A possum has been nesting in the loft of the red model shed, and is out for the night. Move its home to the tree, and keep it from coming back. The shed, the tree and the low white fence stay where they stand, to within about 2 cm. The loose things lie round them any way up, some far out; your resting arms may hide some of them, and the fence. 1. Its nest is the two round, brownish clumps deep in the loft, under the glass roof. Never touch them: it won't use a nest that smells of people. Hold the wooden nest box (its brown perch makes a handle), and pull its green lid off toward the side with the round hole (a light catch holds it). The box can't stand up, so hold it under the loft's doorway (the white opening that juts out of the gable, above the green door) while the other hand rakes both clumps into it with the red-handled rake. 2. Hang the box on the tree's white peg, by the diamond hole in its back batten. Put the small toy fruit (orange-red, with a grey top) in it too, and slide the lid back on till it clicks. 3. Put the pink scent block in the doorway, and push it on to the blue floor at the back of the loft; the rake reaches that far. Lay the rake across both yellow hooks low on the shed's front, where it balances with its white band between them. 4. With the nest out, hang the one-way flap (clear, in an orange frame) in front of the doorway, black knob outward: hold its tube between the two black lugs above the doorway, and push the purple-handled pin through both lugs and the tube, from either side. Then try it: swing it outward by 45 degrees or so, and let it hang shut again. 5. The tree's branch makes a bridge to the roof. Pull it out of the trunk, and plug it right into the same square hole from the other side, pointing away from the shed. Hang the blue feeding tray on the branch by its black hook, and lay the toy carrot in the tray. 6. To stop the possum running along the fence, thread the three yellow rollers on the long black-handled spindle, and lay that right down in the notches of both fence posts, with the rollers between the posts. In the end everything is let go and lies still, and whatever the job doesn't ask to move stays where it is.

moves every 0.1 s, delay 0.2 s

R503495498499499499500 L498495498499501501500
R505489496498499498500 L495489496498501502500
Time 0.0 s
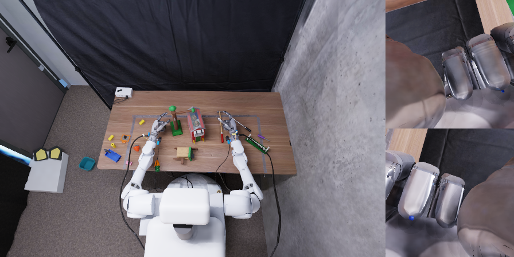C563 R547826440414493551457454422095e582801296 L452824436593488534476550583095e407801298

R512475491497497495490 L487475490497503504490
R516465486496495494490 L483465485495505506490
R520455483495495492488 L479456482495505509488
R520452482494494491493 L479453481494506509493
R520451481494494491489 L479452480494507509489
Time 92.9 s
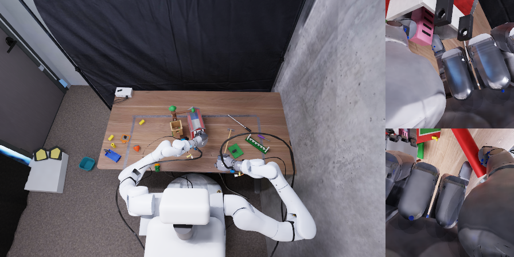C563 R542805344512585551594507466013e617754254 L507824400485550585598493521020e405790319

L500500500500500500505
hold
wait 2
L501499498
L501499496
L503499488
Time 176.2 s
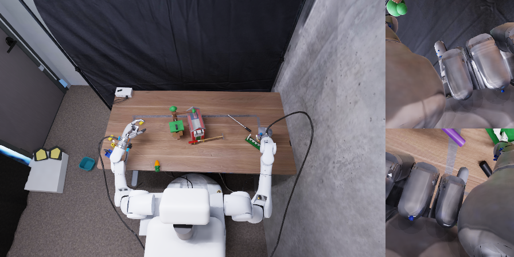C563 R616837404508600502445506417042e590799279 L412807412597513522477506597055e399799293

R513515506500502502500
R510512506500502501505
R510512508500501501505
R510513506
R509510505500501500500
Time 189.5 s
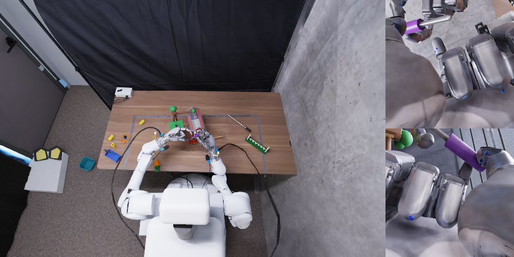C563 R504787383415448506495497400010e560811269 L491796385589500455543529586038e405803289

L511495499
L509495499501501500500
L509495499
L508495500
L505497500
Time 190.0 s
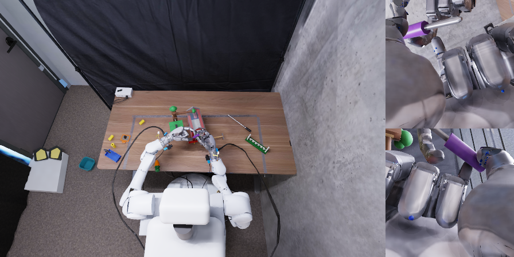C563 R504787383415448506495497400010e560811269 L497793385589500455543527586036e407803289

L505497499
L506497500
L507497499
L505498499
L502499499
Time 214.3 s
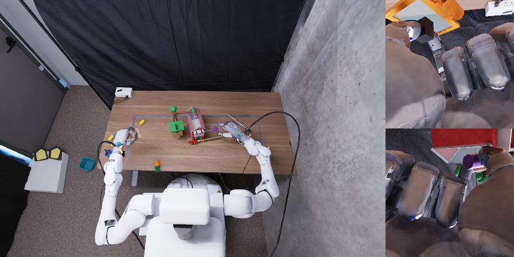C563 R537812407422558523511549414012e598788299 L403798394531585544450475583011e389786247

L524482485503512505492
L523483485503511506492
L526485483502510507492
L528485483502511508492
L530487483502511509492
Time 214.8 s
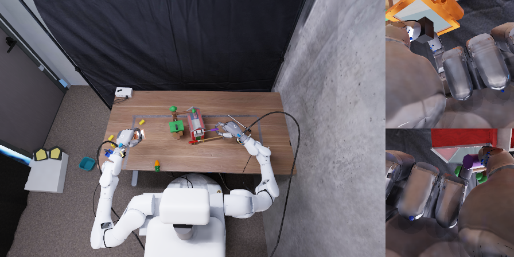C563 R537812407422558523511549414012e598788299 L415789386532585542469467589011e386781243

L530488484503511509492
L530489485503510508492
L530491486503510509492
Re504496501 L533492487504512510492
Re504496501 L527494490504510508492
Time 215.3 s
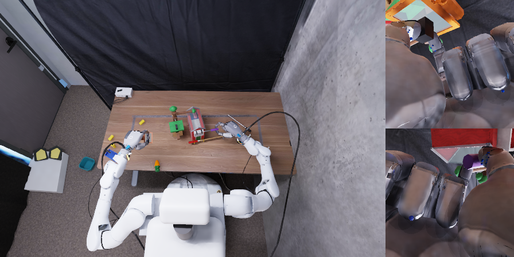C563 R537812407422558523511549414012e599788299 L429783378527587541491460591011e384778242

L528497493506510509492
L534498493508511510492
L528499494505509507492
L528501497506510507492
L532503500509512510492
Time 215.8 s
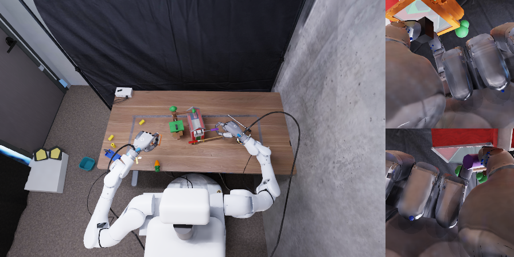C563 R537812407422558523511549414012e599787299 L444781374520587545514452587011e381775245

L524503499506508506492
L525503499506508506492
L532504500509511509492
L526502499506509506492
L525503500506509506492
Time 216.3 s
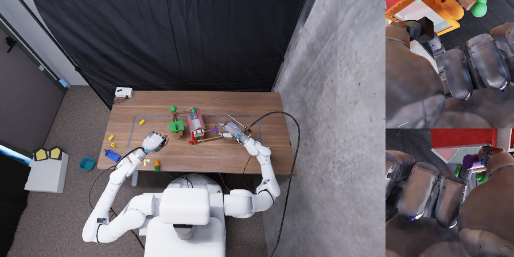C563 R537813407422558523511549414012e599787299 L456783374516583553533444576011e378775251

L530505502509510510492
L537509501510511512492
L538509502510511512492
L536511503509510512492
L534513505509508514492
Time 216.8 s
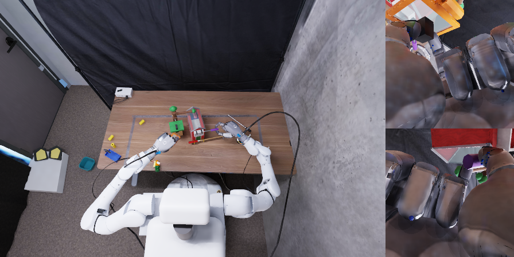C563 R537812407422558523511549414012e599787299 L470786375512577563554442561011e375773264

L533516506508507515492
L533516507508506515492
L531517510508504515492
L532518510507503515492
L531519511507502516492
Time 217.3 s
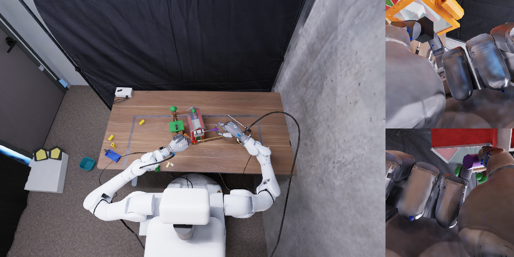C563 R537812407422558523511549414012e599787299 L485796378499568573574451546011e375774284

L529521512507501516492
L520513507504501509492
L519515506504500509492
L518522513506497514492
L518519506503499510492
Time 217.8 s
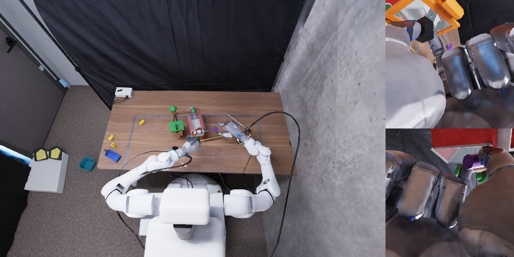C563 R537812407422558523511549414012e599787299 L496805384484557580585466541011e388787299

L519516505503500509492
L514518510505498512492
L517520507503499511492
L512512503502500506492
L508509504502500505492
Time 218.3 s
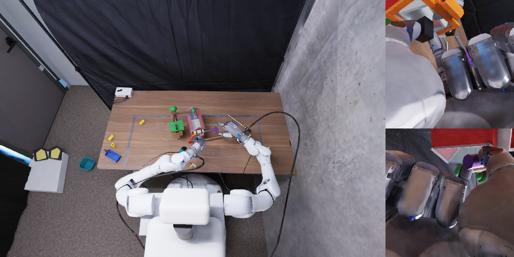C563 R537812407422558523511549414012e599787299 L503815389470545584588480542011e401795307

Re503496501 L507510505502499506492
Re503496501 L507510504502499506492
L506508503502500505492
L505508503501500504492
L504507503501499504492
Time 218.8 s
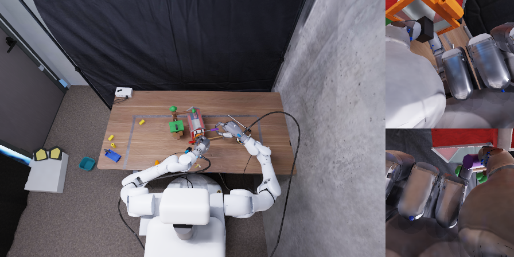C563 R537812407422558523511549414012e600786299 L507819391465539585590487543011e409797310

L504506503501499504492
L504506503501500504492
L503505503501500503492
L501503502
hold
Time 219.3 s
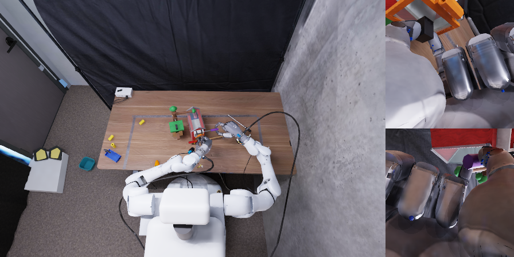C563 R537813407422558523511549414012e600786299 L509822392462535586590492543011e413798312

hold
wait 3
R499499500 L500500499500501499492
R498500500500500499491 L500500497501501498492
R496501498500500498491 L498500500
R495502497500501497491 L499502502
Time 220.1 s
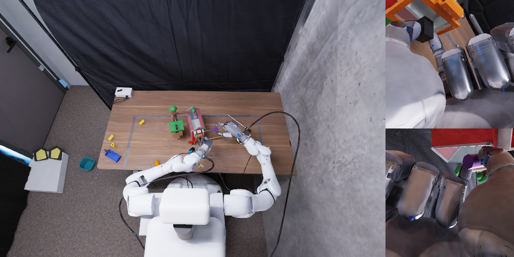C563 R537812407422558523511549414012e600786299 L509823392462534586590492543011e413798313

R496502497 L499501505
R498501498 L499500507
L501499507500501500492
L504499504
L504499504500505500492
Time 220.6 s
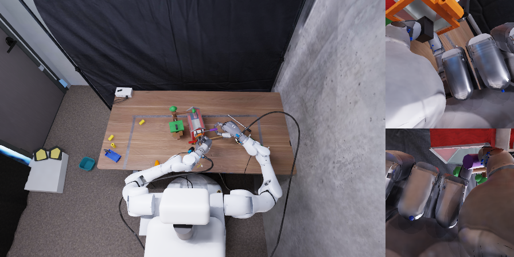C563 R535812407423559524511549414012e601786297 L509823394463534586590491542011e411797313

L502499503500509499492
L499499504500512499492
L497498505500513500492
L495497505500511500492
L495496505501507500492
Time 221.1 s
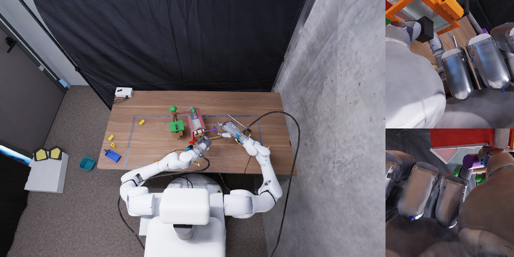C563 R535812407423560524511549414012e601786297 L510824395475535590595491530011e406794315

L494496505501504500492
L495498504501503500492
L495498504
L496498503
L496498503
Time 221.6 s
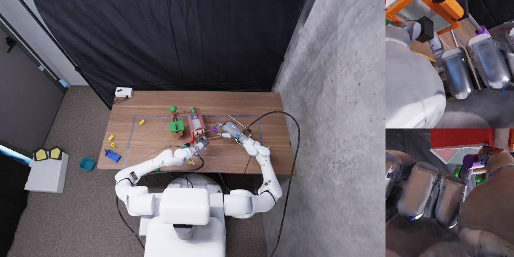C563 R535812407423560524511549414012e601786297 L509823396485535593598491519011e400789316

L496498503
L496498503
L497498503
L498499503
L498499502
L498500502
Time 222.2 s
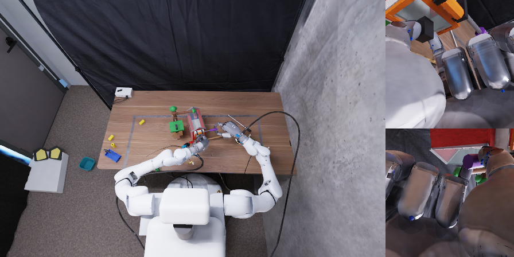C563 R535812407423560524511549414012e601786297 L509823396485534593598491519011e400789316

hold
hold
hold
R499500499500499500491
R498500499500498500491
R496500499
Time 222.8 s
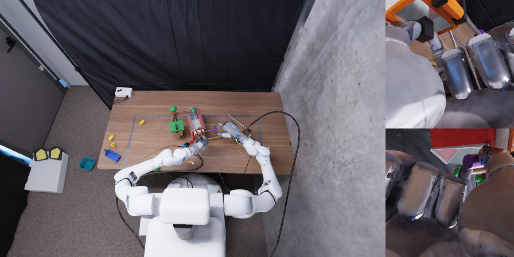C563 R535812407423560524511549414012e601786297 L508823397485534593598491519011e399788316

R494500499
R492500498
R492501497
R491501497
R491500497
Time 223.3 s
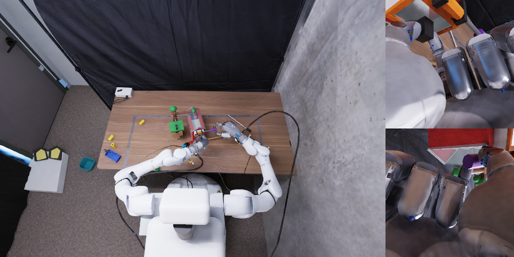C563 R534812407423560523512549414012e601786297 L508823397485534593598491519011e399788316

R491500497
R492499496
R494499497 L502499499
R498499499
R498499499
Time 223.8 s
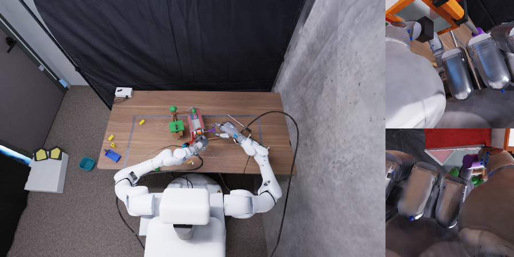C563 R532812406424560523513549414011e601786296 L508823397485534593598492519011e399788316

R498499499
hold
R498499499
R496499499
R492500498
R489500497
R487499496
R486499495
R492500497
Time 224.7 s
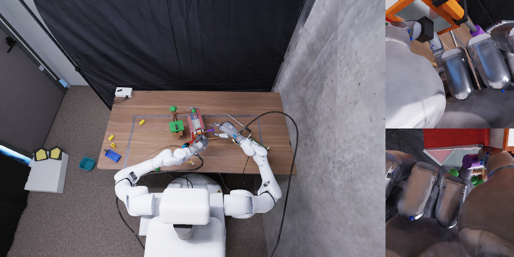C563 R529812406423560523512549414011e601787296 L508823397485534593598492519011e399788316

R492500497
R492500497
R491500497
R491500497
R494500498
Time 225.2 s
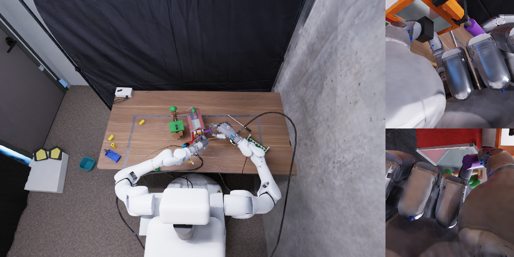C563 R526812405423560523512549414011e600788294 L508823397485534593598492519011e399788316

R496500498
R498500499
R498500499
hold
hold
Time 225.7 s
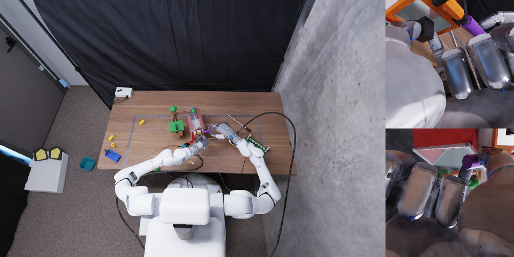C563 R524812404423560523512549414011e600788294 L508823397485534593598492519011e399788316

hold
R498500499
R496500499 L500500500
R495500499 L500501500
R494500499 L500501501
R493500499 L500500500
R495500499 L500500500
R496500499
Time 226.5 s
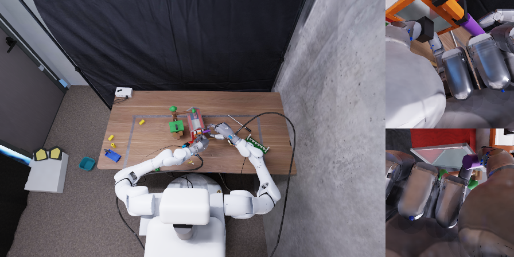C563 R523812404423560523512549414011e600788294 L508823397485534593598492519011e399788316

R497500499
R498500500
hold
hold
hold
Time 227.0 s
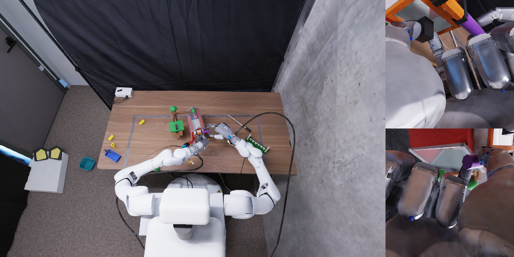C563 R522812404423560523512549414011e599789293 L508823397485534593598492519011e399788316

R499500500500500500506
hold
hold
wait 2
R499500500500500500514
R499500500500500500509
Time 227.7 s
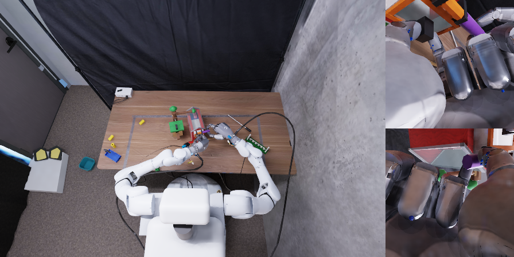C563 R522812404423560523512549414011e599789293 L508823397485534593598491519011e399788316

hold
R502501502
R502501502
R502501501
R502501501500500500515
R502500501500500500515
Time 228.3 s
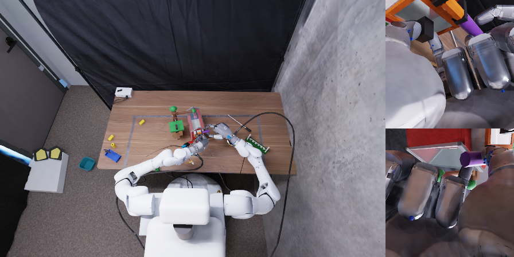C563 R521812403423560523513549414017e599789293 L508823397485534593598491519011e399788316

R501499501500500500508
hold
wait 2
R504500499
R509499498
R519497498500501500507
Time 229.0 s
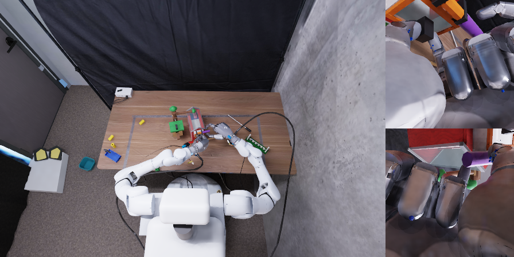C563 R521812404423560523513549414030e600789293 L508823397485534593598491519011e399788316

R526496497500501499507
R518498498
R507500500
hold
hold
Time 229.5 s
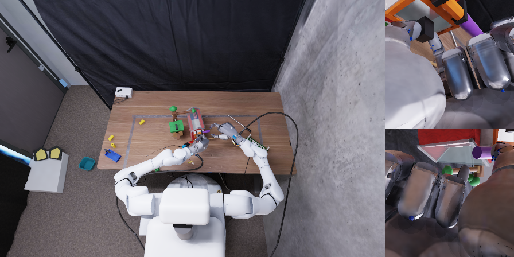C563 R529810403424560523513549414036e603786292 L508823397485534593598491519011e399788316

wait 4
L500500499498500500492
L500500499496500499492
L500498497491500498492
L500498495486500497492
L500496497484500496492
L500495497483500496492
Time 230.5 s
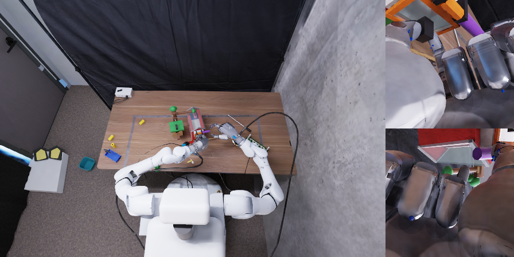C563 R529811403424560523513549414036e602786292 L508823395486543589598491520011e400787318

L499495497483500497492
L500495497483500497492
L500495498483500496492
L500495498483500496492
L500494498482500497492
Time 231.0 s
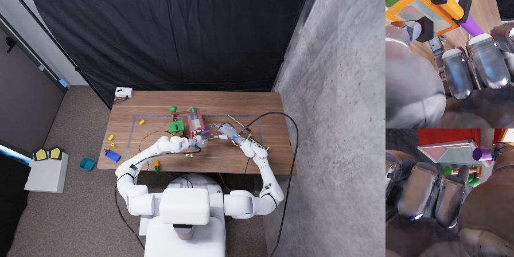C563 R529811403424560523513549414036e602786292 L509821393490570571597491523011e402783325

L500494498482500497492
L500494499483500496492
L500494499483500496492
L499494500483500497492
L499495500483500497492
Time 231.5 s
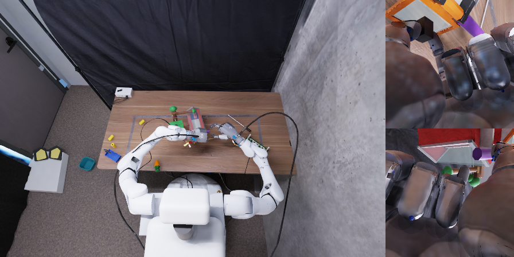C563 R529811403424560523513549414036e602786292 L509818391496589545596491526011e406778332

L499498501493500499492
L499502502502500501492
L500504501510500502492
L499505502515500503492
L499505502518499504492
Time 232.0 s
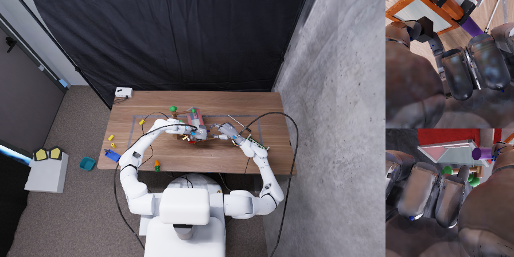C563 R529811403424560523513549414036e602786292 L509817391498594534596493526011e408775336

L499505502518499504492
L499505502518499503492
L498505502518500503492
R498490503499500497500 L498505503518500504492
R497481507498500493500 L498505503519499504492
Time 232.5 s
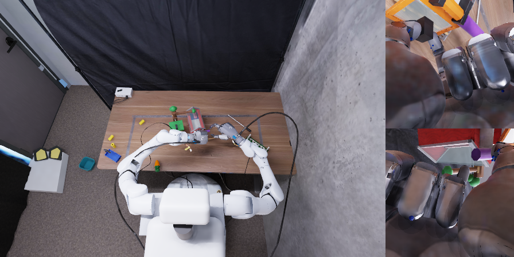C563 R529811403424560523513549414036e603785292 L509820392492577563597492523011e404781328

R489472511499500490505 L498505503516499503492
R481471513499500489505 L498504502513500503492
R476469512500500489500 L498503502512500503492
R475471514500501489500 L498503502512499502492
R473473515500501489500 L498503502512499502492
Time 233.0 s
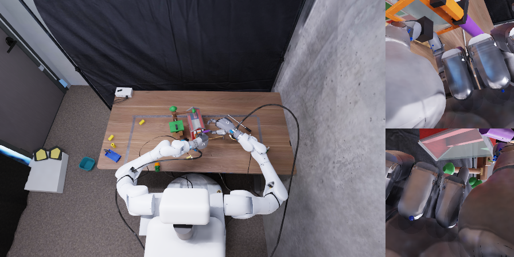C563 R524802407433571521518543411040e606781294 L508822395488554583598491520011e401786321

R471473515499501489500 L498503502512500503492
R481481509500500493500 L499502500506500502492
R479484510501501494500 L500502499
R475490516499504491500
R466484516499504491500
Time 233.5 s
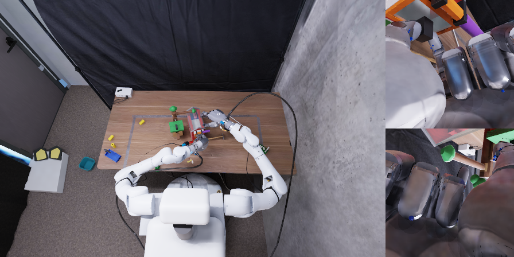C563 R514792414447582521523537410040e605778302 L508823397486539591598491519011e400788316

R465486517499504493506
R464493517499505494506
R467497516499505494500
R477497509499502496500
R482500507499502498500
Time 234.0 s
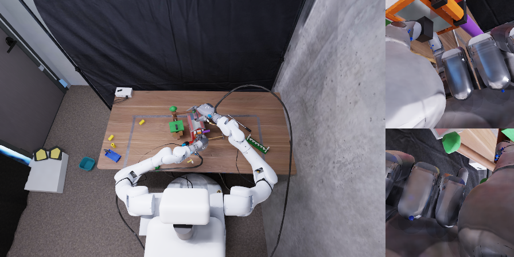C563 R499790423461589522518531407045e596781315 L508823397485539591598491519011e400788316

R486504510499504498500
R485505507499503499500
R488504506499502499500
R491503506
R493502505499502499500
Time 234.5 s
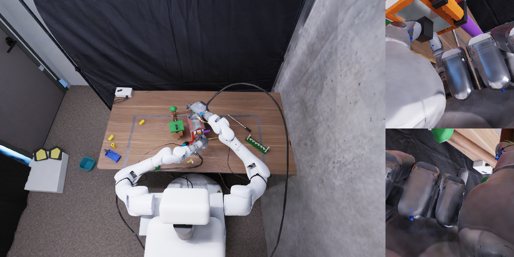C563 R491791428465591523515529406045e588782323 L508823397485539591598491519011e400788316

R494502504
R493502503500502499500
R494502504
R494502504
R498501503
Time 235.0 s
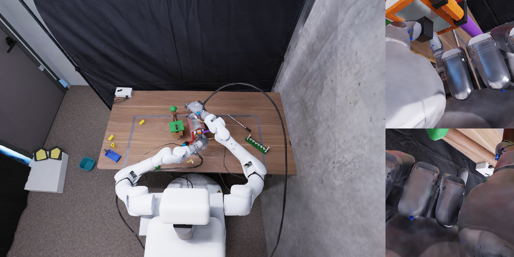C563 R487793430467591523512529405045e584783325 L508823397485539591598491519011e400788316

hold
R500498501
R500498501
hold
hold
hold
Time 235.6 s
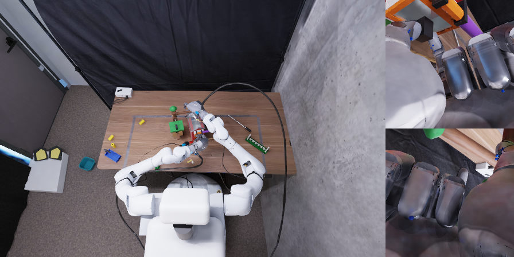C563 R486793430467592523512528405045e583783326 L508823396485539591598491519011e400788316

hold
L500500500500500500506
hold
hold
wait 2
L500500500500500500514
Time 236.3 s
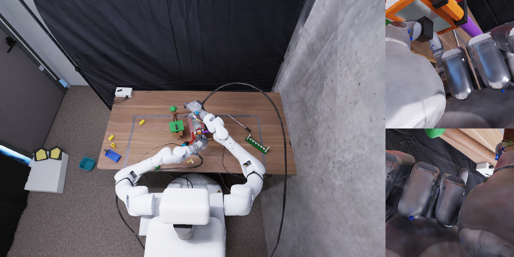C563 R486793431467592523512529405045e583783326 L508823396485539591598491519011e400788316

L500500500500500500506
hold
hold
hold
hold
